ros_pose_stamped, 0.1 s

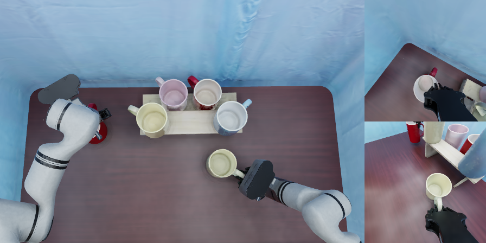R 263 -187 55, 23 35 -91, 84 -54 1, 14. L 442 229 111, 19 11 -98, 48 -88 0, 6. Camera 255 -8 983, 19 -1 -98, -5 -100 0
right_pose: {position: {x: 0.2630, y: -0.1871, z: 0.0547}, orientation: {x: -0.857, y: -0.468, z: -0.188, w: 0.100}}
right_gripper: {position: 0.0137}
left_pose: {position: {x: 0.4416, y: 0.2286, z: 0.1110}, orientation: {x: -0.964, y: -0.244, z: -0.104, w: 0.028}}
left_gripper: {position: 0.0056}

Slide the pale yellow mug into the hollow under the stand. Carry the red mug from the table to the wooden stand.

right_pose: {position: {x: 0.2666, y: -0.1700, z: 0.0557}, orientation: {x: -0.878, y: -0.426, z: -0.195, w: 0.094}}
right_gripper: {position: 0.0000}
left_pose: {position: {x: 0.4417, y: 0.2284, z: 0.1111}, orientation: {x: -0.964, y: -0.244, z: -0.105, w: 0.028}}
left_gripper: {position: 0.0000}
